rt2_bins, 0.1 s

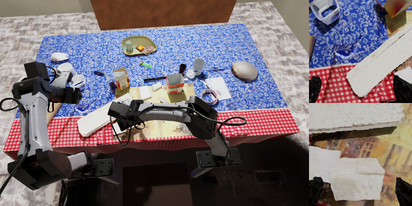R 211 106 67, 36 15 -92, 38 -92 0, 90. L 277 354 230, 46 -7 -88, -17 -99 -1, 90. Camera -150 2 871, 49 -2 -87, -8 -100 -2

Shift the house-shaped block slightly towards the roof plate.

0 124 120 144 128 127 131 11 128 128 128 128 128 128 9
